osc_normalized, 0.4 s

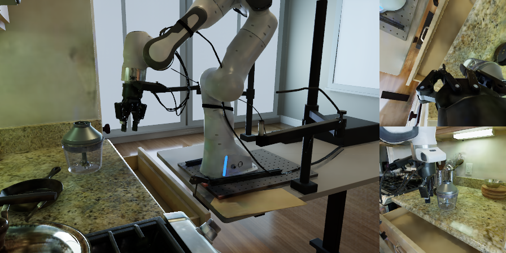R 306 -118 126, 15 9 -98, 85 50 17, 50. Camera 538 982 416, -38 -89 -25, -92 39 0

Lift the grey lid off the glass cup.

[0.494, 0.113, 0.296, -0.224, -0.052, 0.544, -0.87]
